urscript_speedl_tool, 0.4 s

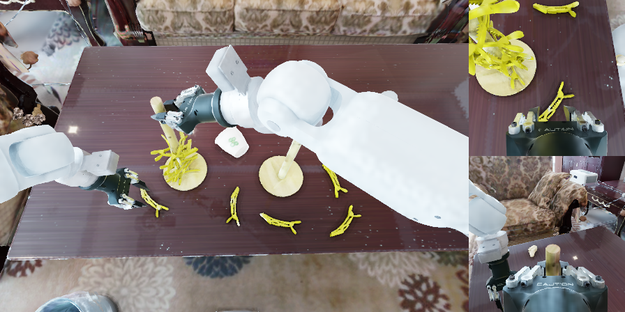R -156 410 305, -81 50 30, 34 0 94, 22. L -245 663 204, 32 95 2, 3 1 -100, 45. Camera 707, 1 89 45, 100 -1 0

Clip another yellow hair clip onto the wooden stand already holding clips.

speedl(in_tool([0.000, 0.000, 0.000, 0.00, 0.00, 0.00]), a=5) # right
rq_move(234) # right
speedl(in_tool([0.030, 0.027, -0.004, 0.43, 0.10, -1.18]), a=5) # left
rq_move(128) # left
